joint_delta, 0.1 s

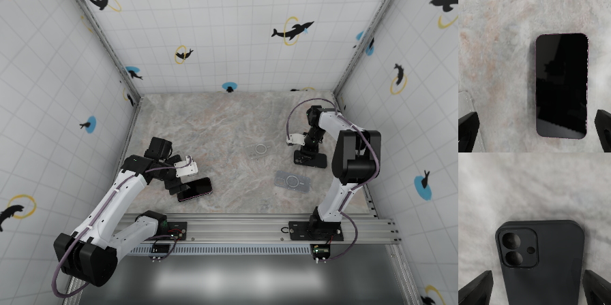R joints -1 110 77 -63 -4 -77, 327 -309 39, -9 5 -99, 96 -25 -10, 69. L joints -17 57 46 -60 15 57, 187 207 124, 23 -33 -91, -95 -28 -14, 92. Camera -120 2 852, 49 3 -87, 0 -100 -4

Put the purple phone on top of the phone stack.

R493431554467481487501 L496488493496486500501
